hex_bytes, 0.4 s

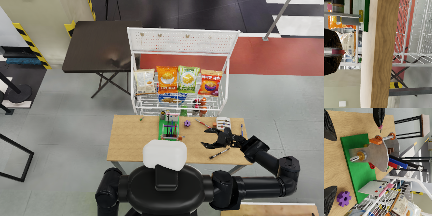R 272 1201 480, -83 46 32, 36 -1 93, 80. L -59 1288 417, -21 29 93, -97 1 -23, 11. Camera 1347, 1 86 50, 100 -1 0

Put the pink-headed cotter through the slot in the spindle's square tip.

80080080080080080024268A82485884169B8E0FFF
